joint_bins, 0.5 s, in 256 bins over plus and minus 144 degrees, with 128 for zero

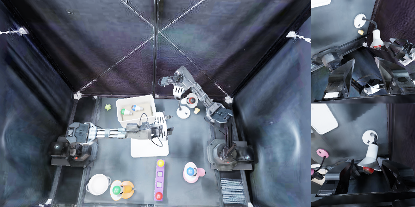R joints -46 27 -45 1 119 -30, 308 -164 266, -15 -14 -98, 95 -28 -10, 61. L joints 2 17 -20 35 58 173, 123 -101 293, 50 -54 -67, 85 15 51, 51. Camera -219 6 1230, 44 -1 -90, 2 -100 3

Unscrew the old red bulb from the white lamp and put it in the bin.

127 132 124 127 129 137 253 129 128 128 129 129 128 212
